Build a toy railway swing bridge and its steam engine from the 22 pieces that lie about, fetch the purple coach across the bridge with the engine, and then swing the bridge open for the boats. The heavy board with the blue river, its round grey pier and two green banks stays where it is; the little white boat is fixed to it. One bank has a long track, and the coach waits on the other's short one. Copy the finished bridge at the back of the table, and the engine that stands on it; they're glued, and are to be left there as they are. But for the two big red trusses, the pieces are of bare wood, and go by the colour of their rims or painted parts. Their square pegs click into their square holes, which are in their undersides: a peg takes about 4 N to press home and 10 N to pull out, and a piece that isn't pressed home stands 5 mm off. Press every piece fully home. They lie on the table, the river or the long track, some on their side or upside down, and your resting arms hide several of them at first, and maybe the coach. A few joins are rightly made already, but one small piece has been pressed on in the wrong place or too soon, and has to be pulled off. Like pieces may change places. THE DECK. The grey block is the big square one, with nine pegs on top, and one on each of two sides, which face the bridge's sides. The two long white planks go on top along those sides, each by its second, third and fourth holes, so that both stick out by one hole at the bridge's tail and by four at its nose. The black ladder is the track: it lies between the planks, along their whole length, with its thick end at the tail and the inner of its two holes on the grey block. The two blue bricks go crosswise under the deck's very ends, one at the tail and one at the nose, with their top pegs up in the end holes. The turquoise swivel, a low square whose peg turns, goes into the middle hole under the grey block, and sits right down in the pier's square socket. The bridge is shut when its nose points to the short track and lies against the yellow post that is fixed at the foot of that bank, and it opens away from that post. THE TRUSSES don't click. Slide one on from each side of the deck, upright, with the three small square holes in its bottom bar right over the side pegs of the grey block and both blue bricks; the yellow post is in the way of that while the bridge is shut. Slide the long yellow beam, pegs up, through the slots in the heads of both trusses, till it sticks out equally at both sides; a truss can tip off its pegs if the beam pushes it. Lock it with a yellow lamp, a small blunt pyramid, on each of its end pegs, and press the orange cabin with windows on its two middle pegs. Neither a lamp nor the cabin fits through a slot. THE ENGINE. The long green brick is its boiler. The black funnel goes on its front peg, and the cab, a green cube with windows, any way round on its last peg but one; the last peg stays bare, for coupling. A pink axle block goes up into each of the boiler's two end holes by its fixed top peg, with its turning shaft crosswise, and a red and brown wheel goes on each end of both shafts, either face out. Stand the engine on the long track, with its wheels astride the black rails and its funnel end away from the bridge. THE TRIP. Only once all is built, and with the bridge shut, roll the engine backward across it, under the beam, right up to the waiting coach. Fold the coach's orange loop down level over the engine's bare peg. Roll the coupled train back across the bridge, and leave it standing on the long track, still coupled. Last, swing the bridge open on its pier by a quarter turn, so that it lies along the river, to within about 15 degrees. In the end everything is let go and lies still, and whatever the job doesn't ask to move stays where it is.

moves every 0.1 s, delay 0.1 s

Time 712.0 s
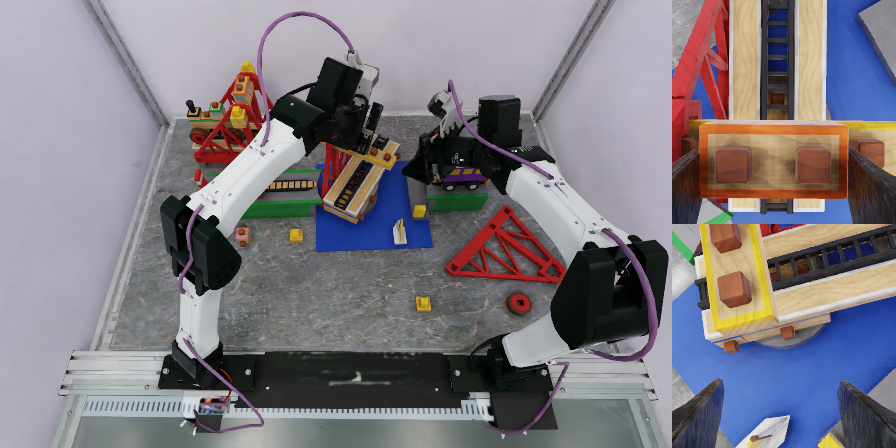C561 R539659377427545551566526571055 L511652392538565566587499451063

R524503487481520506500
R524505487480521506500
R524505486480521506500
R523504486481521506500
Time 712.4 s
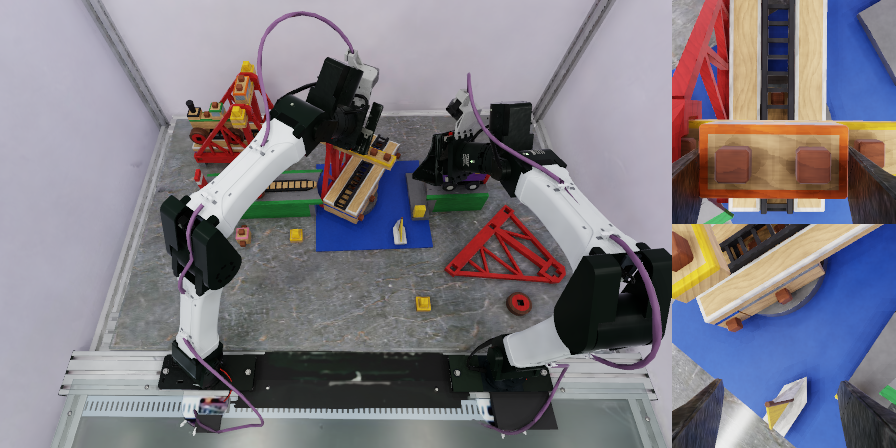C561 R546662375435553555576542550055 L510652392538565566587499451063

R523504486482521506495
R523505486482522506495
R523505486482522506495
R524505487483522506500
